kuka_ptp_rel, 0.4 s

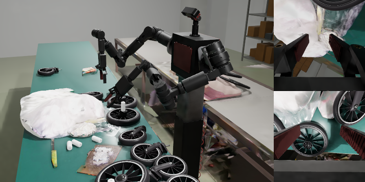R joints -69 61 126 -110 44 143 16, 442 -435 189, -1 1 -100, -1 -100 -1, 86. L joints 20 93 -23 -82 -23 83 62, 506 -74 158, 60 -28 -75, -14 89 -44, 48. Camera 942 1674 897, -32 -88 -34, -94 34 0

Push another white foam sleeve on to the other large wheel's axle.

L: PTP_REL {A1 2.81, A2 -3.86, A3 -20.28, A4 18.63, A5 -8.28, A6 -9.61, A7 -21.71}
L: GRIP(50.0)
